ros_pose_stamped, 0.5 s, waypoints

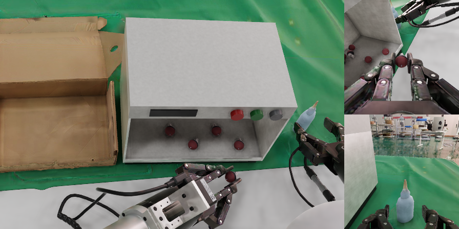R 498 -274 53, 88 16 -45, 18 -98 0, 67. L 351 -52 118, 53 -73 -44, -84 -48 -23, 19. Camera -3 193 886, 53 -17 -83, -8 -99 14
right_pose: {position: {x: 0.4983, y: -0.2736, z: 0.0527}, orientation: {x: -0.847, y: -0.076, z: -0.524, w: 0.050}}
right_gripper: {position: 0.0667}
left_pose: {position: {x: 0.3509, y: -0.0516, z: 0.1179}, orientation: {x: 0.700, y: -0.477, z: 0.501, w: 0.177}}
left_gripper: {position: 0.0189}

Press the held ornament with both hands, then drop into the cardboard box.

right_pose: {position: {x: 0.4466, y: -0.2628, z: 0.0735}, orientation: {x: -0.846, y: -0.101, z: -0.517, w: 0.081}}
right_gripper: {position: 0.0586}
left_pose: {position: {x: 0.3507, y: -0.0517, z: 0.1181}, orientation: {x: 0.700, y: -0.477, z: 0.501, w: 0.176}}
left_gripper: {position: 0.0058}
